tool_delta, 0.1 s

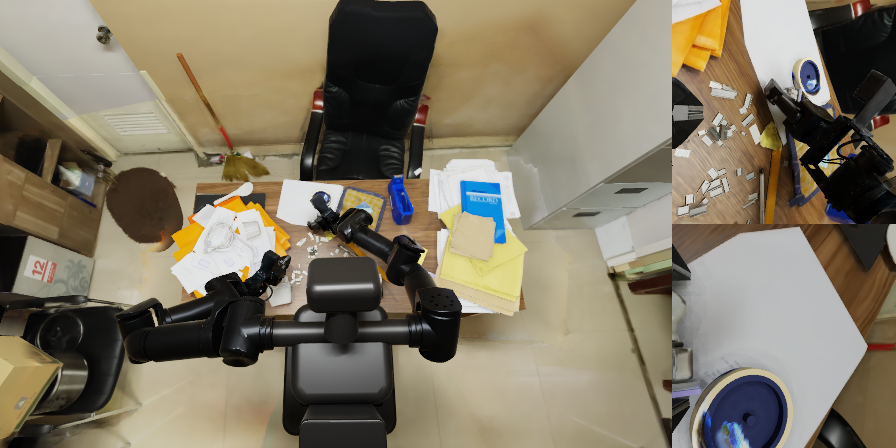R -84 1372 543, -43 78 45, 75 4 66, 85. L -189 1247 318, 44 62 65, 83 0 -56, 0. Camera 1388, 0 94 35, 100 0 0

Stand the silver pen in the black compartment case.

R505500482500500500501 L500500500500500500500
